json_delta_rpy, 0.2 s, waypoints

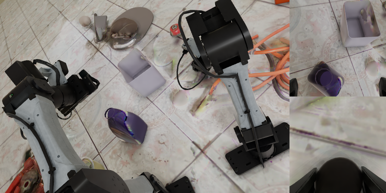R 405 -171 19, 60 37 -71, 54 -84 1, 49. L 297 183 309, 63 -14 -76, -3 -99 16, 91. Camera -225 -83 708, 67 18 -72, -29 -83 -48

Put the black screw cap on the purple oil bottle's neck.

{"right": {"position": {"x": -10.3, "y": 3.6, "z": 7.5}, "rotation": {"roll": 1.8, "pitch": 3.3, "yaw": -0.4}, "grip": 0.21}, "left": {"position": {"x": 11.5, "y": -28.2, "z": 10.9}, "rotation": {"roll": -7.1, "pitch": -7.9, "yaw": -3.5}, "grip": 0.89}}
